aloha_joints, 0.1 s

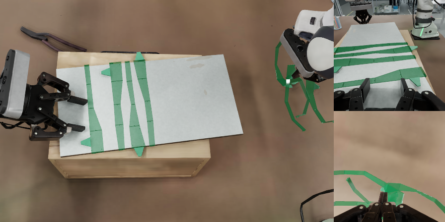R joints 23 1 -13 -146 0 147 -102, 450 -450 113, 1 0 -100, 92 38 1, 2. L joints -54 -13 9 -157 -106 142 139, 270 112 229, -1 -86 -50, -100 1 0, 57. Camera 0 1 917, 38 -10 -92, -2 -100 10
[-0.938, -0.233, 0.148, -2.738, -1.851, 2.475, 2.432, 0.65, 0.398, 0.024, -0.230, -2.543, -0.006, 2.571, -1.780, 0.03]

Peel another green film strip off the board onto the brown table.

[-0.938, -0.225, 0.146, -2.748, -1.831, 2.487, 2.426, 0.64, 0.395, 0.043, -0.234, -2.525, 0.005, 2.569, -1.801, 0.00]
